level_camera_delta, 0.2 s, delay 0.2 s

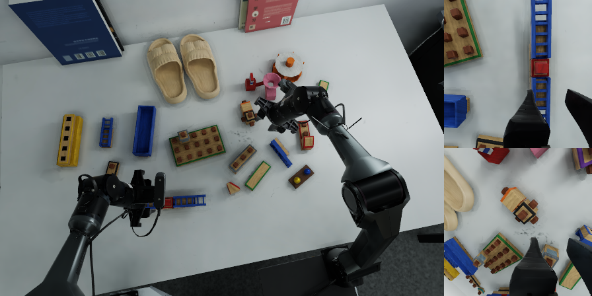R 132 844 338, -33 94 8, 80 32 -51, 42. L -190 846 106, 26 96 1, 1 1 -100, 47. Camera 930, 0 96 29, 100 0 0

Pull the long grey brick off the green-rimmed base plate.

R425508505474527521494 L500500500500500500501
